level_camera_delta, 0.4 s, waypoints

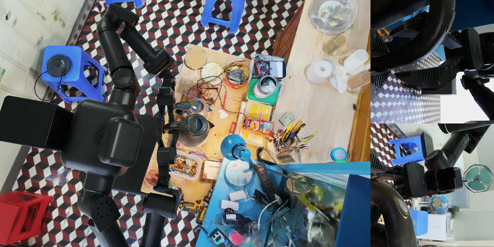R -90 1060 199, -2 33 95, 100 7 0, 44. L -98 1117 184, 1 30 -96, -100 10 2, 21. Camera 1486, -1 98 19, 100 1 0

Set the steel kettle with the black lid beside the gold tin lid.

R500458459499500502502 L500451576499479500479
